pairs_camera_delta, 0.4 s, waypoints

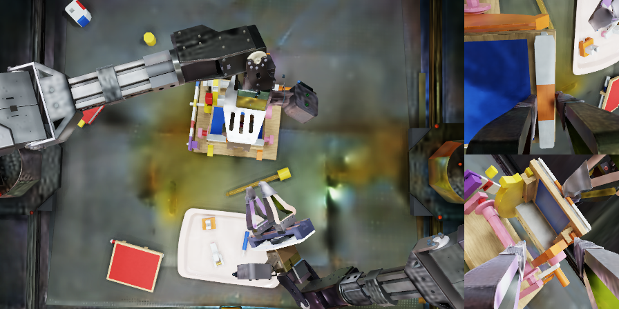R 46 65 720, -47 -88 1, 54 -30 -79, 36. L 7 -30 695, -5 52 85, -10 84 -53, 13. Camera 846, -1 -4 -100

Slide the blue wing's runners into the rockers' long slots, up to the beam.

R: position x=+0 y=+0 z=+0 rotation rx=+0.0 ry=+0.0 rz=-0.1 grip=+1 | L: position x=-1 y=+0 z=+2 rotation rx=-0.1 ry=-0.4 rz=-0.3 grip=-13
